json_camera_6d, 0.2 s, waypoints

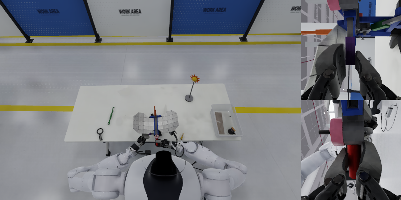R 45 307 1210, -97 -18 15, 3 54 84, 19. L -23 264 1243, 68 -64 35, 7 53 85, 13. Camera 1335, -3 -55 -84
{"right": {"position": [0.045, 0.307, 1.210], "rotation": [0.234, -0.821, 0.521, 0.026, 0.541, 0.841], "gripper": 0.019}, "left": {"position": [-0.023, 0.264, 1.243], "rotation": [0.730, 0.551, -0.405, 0.069, 0.530, 0.845], "gripper": 0.013}}

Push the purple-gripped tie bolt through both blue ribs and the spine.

{"right": {"position": [0.045, 0.307, 1.210], "rotation": [0.236, -0.821, 0.520, 0.026, 0.540, 0.841], "gripper": 0.000}, "left": {"position": [-0.016, 0.263, 1.243], "rotation": [0.729, 0.549, -0.409, 0.074, 0.531, 0.844], "gripper": 0.000}}
